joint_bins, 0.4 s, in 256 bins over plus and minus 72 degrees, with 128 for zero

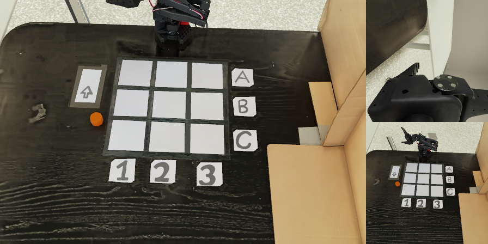R joints 99 -102 89 36 1, -30 -188 121, -14 -90 -40, -9 -39 91, 115. Camera 767 82 803, -52 -2 -85, -10 99 3

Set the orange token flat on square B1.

112 159 115 112 106 221
